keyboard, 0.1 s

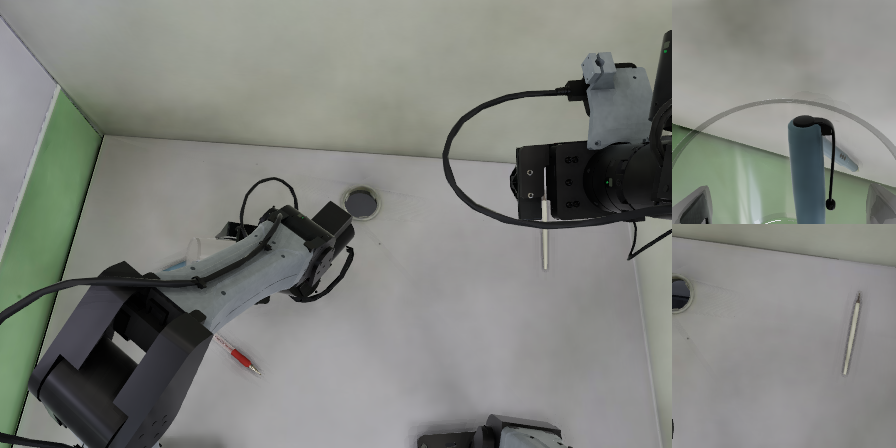R 236 454 232, -3 88 47, 100 -1 8, 98. L -172 707 222, -69 65 30, -13 30 -95, 66. Camera 765, 0 93 37, 100 0 0

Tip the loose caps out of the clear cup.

L> s1 x11
